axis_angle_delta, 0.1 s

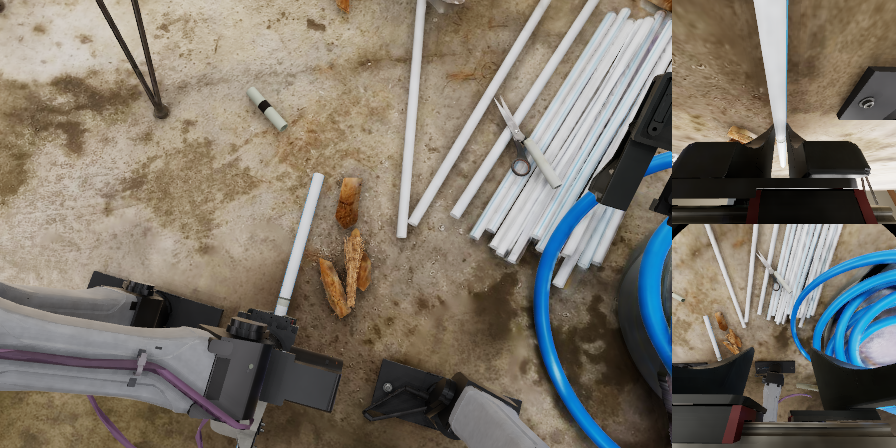R 265 -279 309, 46 -2 -89, -3 -100 0, 87. L 42 39 29, 0 1 -100, -3 100 1, 15. Camera 91 -37 696, 17 5 -98, 28 -96 0

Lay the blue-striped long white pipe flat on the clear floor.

right position: 0.0 0.0 0.0
left position: -0.4 0.0 -1.5; rotation: 0.30 0.16 -0.94 1.5; gripper: 0.0
